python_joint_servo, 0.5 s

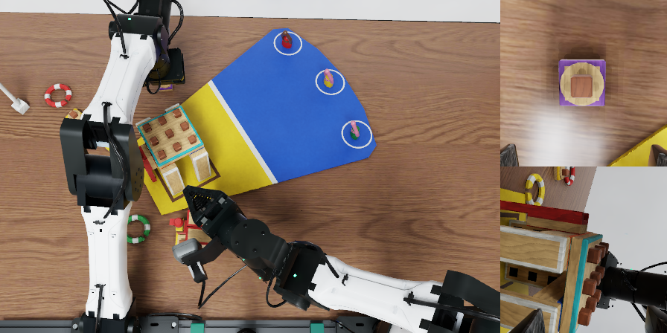R joints 65 85 35 33 16 -91, 228 115 176, 65 71 -27, 10 27 96, 49. L joints -6 139 127 -63 -4 -11, 534 212 74, 26 4 -96, 12 -99 -1, 60. Camera 15 40 893, 36 -3 -93, 0 -100 3
right.servo_j([1.130, 1.489, 0.618, 0.584, 0.275, -1.583])
right.gripper.move(0.049)
left.servo_j([-0.112, 2.435, 2.215, -1.091, -0.068, -0.200])
left.gripper.move(0.060)

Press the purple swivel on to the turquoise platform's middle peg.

left.servo_j([-0.106, 2.458, 2.220, -1.081, -0.052, -0.197])
